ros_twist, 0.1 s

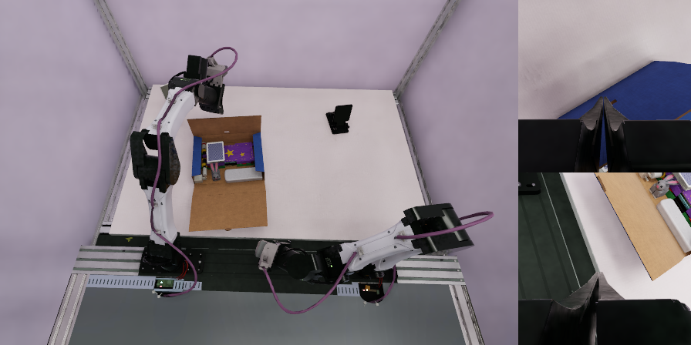R 40 26 96, 47 83 -31, 86 -34 39, 0. L 508 181 159, 54 -38 -75, -39 -90 17, 0. Camera -187 29 930, 49 1 -87, 3 -100 0

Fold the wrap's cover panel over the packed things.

right_twist: {linear: {x: 0.000, y: 0.000, z: 0.000}, angular: {x: 0.00, y: 0.00, z: 0.00}}
right_gripper: {position: 0.000}
left_twist: {linear: {x: -0.067, y: -0.015, z: 0.006}, angular: {x: 0.00, y: 0.04, z: -0.06}}
left_gripper: {position: 0.000}
